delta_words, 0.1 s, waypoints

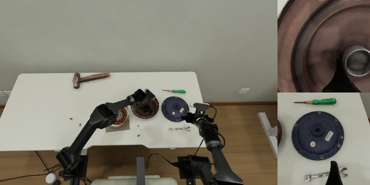R 316 836 341, 6 78 62, 99 1 -11, 57. L 50 1028 471, 11 99 11, 69 0 -72, 41. Camera 1048, 1 87 50, 100 -1 0

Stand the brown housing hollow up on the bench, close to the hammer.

R left 1 tipaway 0 open 1 L right 3 down 3 away 3 tipaway 1 tipright 1 close 41
